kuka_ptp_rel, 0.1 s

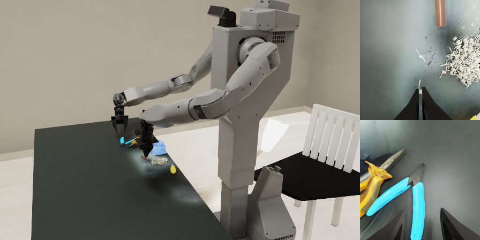R joints -20 -44 21 70 -4 0 76, 599 -347 60, 11 70 -70, 99 -15 1, 42. L joints 71 35 -101 -92 40 54 31, 545 38 68, 3 -17 -98, -99 -17 0, 4. Camera 959 1704 881, -32 -88 -34, -94 34 0

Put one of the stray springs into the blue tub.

R: GRIP(41.3)
L: PTP_REL {A1 -0.22, A2 -0.59, A3 0.07, A4 -0.80, A5 1.50, A6 -0.04, A7 -2.09}
L: GRIP(0.3)
